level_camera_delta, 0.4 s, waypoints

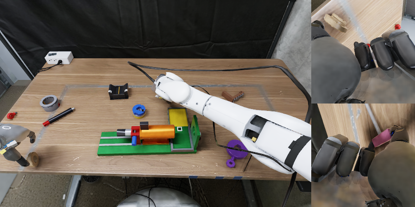R 52 627 604, 59 77 23, 37 0 -93, 44, tips -60 -139 229, -58 -195 228, -27 -140 130, -8 -146 122, 9 -152 116. L -462 563 280, -33 94 -10, -29 0 96, 74, tips -70 130 219, -73 220 218, -28 152 127, -8 158 118, 9 162 111. Camera 642, -1 74 67, 100 2 0

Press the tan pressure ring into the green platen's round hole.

R502498502500500500518t496507501i498493500 L496538499499500500499t500500500i500500500m500500500r500500500
